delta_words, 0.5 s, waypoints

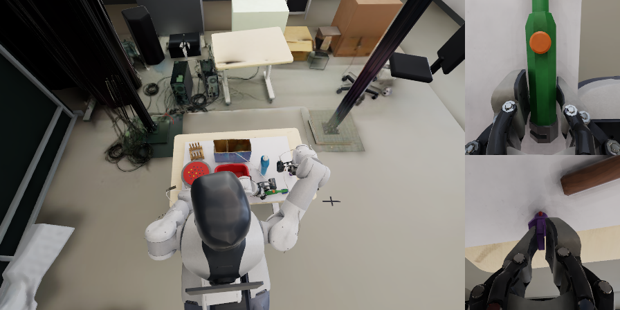R 401 1261 561, -1 100 -3, 11 3 99, 7. L 224 1269 418, 65 75 7, 13 -1 -99, 28. Camera 1294, 0 87 49, 100 0 0

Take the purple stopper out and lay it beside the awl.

R near 1 tipaway 0 open 23 L down 6 away 1 tipaway 0 open 22
